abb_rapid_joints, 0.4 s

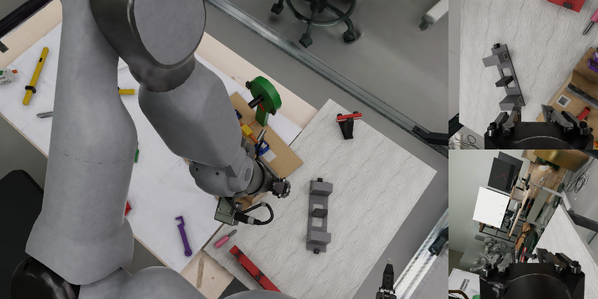R joints -106 76 38 122 79 -17 -14, 377 -173 145, 91 39 -11, 4 -37 -93, 33. L joints 106 77 -42 -134 -15 20 -6, 374 102 127, 39 -27 -88, -25 89 -38, 33. Camera 91 35 1016, 29 24 -93, 64 -77 0
T_ROB_R: MoveAbsJ [-106.3,75.8,37.9,122.4,78.6,-17.5,-14.3], vmax, fine, tool0;
T_ROB_R: g_MoveTo 33.2;
T_ROB_L: MoveAbsJ [105.9,76.8,-41.6,-133.6,-15.3,19.7,-6.3], vmax, fine, tool0;
T_ROB_L: g_MoveTo 32.7;

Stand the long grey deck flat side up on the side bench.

T_ROB_R: g_MoveTo 33.7;
T_ROB_L: MoveAbsJ [108.2,78.1,-40.2,-132.0,2.6,21.9,-6.4], vmax, fine, tool0;
T_ROB_L: g_MoveTo 31.3;
